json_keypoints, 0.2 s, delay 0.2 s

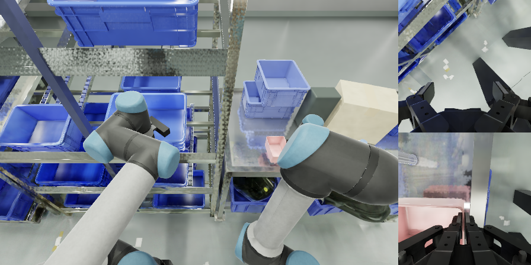R 520 -403 80, 9 1 -100, -100 -3 -9, 3. L 332 244 318, -1 0 -100, -66 -75 1, 85. Camera -74 65 946, 66 0 -75, 0 -100 0
{"right": {"points": [509.7, -404.3, 199.7, 531.8, -402.5, 81.2, 508.7, -403.2, 79.2]}, "left": {"points": [333.5, 244.2, 438.5, 297.3, 204.3, 319.1, 366.7, 283.0, 317.9]}}

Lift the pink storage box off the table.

{"right": {"points": [500.8, -386.8, 213.9, 521.5, -383.8, 95.3, 501.7, -385.8, 93.5]}, "left": {"points": [333.5, 244.2, 438.4, 297.2, 204.4, 319.0, 366.7, 283.0, 317.8]}}
